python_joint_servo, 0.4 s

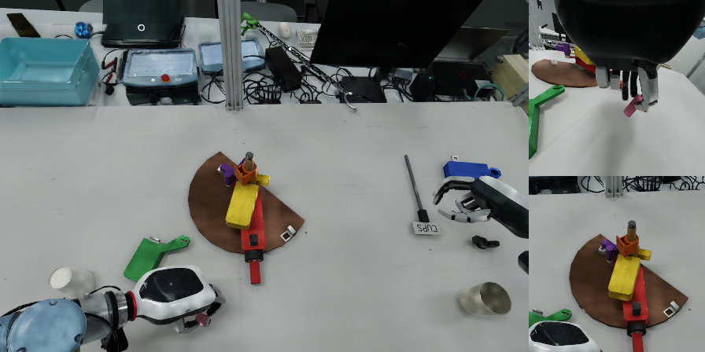R joints 40 -116 127 -193 -66 -37, 460 -506 226, 16 97 -19, 95 -21 -24, 38, tips -29 109 192, -30 162 193, -52 159 185, -19 106 114, -62 116 85. L joints -13 -115 -121 47 85 104, 249 70 83, -64 -45 -63, -65 75 14, 21, tips -66 -109 174, -63 -151 176, -84 -159 173, -37 -102 119, -79 -117 77. Camera 186 -29 844, 50 -7 -86, -6 -100 5
right.servo_j([0.698, -2.025, 2.215, -3.366, -1.151, -0.645])
right.gripper.move(0.038)
right.move_thumb(-0.029, 0.109, 0.192)
right.move_index(-0.030, 0.162, 0.193)
right.move_middle(-0.052, 0.159, 0.185)
right.move_ring(-0.019, 0.106, 0.114)
right.move_little(-0.062, 0.116, 0.085)
left.servo_j([-0.235, -2.006, -2.109, 0.812, 1.482, 1.811])
left.gripper.move(0.021)
left.move_thumb(-0.066, -0.109, 0.174)
left.move_index(-0.063, -0.151, 0.176)
left.move_middle(-0.084, -0.159, 0.173)
left.move_ring(-0.037, -0.102, 0.119)
left.move_little(-0.079, -0.117, 0.077)

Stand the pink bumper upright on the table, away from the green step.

right.gripper.move(0.040)
right.move_index(-0.030, 0.161, 0.192)
right.move_ring(-0.018, 0.106, 0.114)
left.servo_j([-0.333, -1.894, -2.022, 0.400, 1.740, 1.642])
left.gripper.move(0.000)
